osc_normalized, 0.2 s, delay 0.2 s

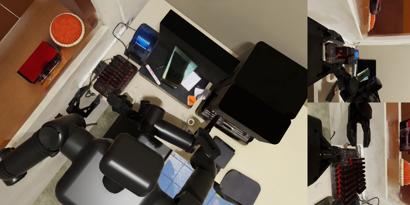R 169 276 49, 3 75 -66, 100 -4 1, 0. L 135 342 106, 100 2 -7, 2 -100 0, 66. Camera 212 23 1182, 6 4 -100, 62 -79 0

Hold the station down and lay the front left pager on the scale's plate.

[0.000, 0.000, 0.000, 0.000, 0.000, 0.000, 1.00, 0.092, 0.003, -0.012, -0.001, -0.032, -0.003, -0.28]
